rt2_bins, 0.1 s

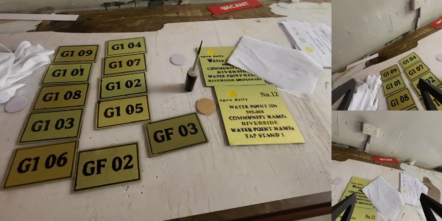R 457 -301 412, 93 0 -36, 11 -95 29, 99. L 450 290 398, 92 -5 -39, -20 -92 -34, 99. Base. Camera 219 25 386, 50 -1 -86, -1 -100 1

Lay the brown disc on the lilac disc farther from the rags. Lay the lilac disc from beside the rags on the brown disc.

0 127 143 119 122 140 138 27 128 136 117 136 137 119 17 128 128 128
